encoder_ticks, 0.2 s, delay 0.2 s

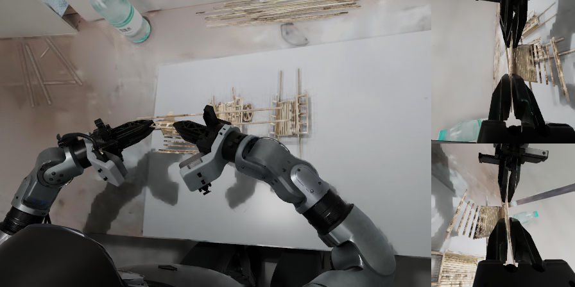R joints -38 -32 32 -15 -22 -13 32, 267 57 152, 32 93 -18, 49 1 87, 5. L joints -7 75 -2 -18 -9 -25 -34, 268 118 151, 50 -78 -38, -59 2 -81, 4. Camera 145 -187 685, 16 31 -94, 7 -95 -30
1620,1682,2410,1872,1803,1902,2409,5,1968,2900,2028,1847,1949,1763,1662,4

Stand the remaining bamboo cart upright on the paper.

1617,1683,2410,1870,1800,1904,2407,0,1968,2895,2028,1850,1953,1755,1659,35
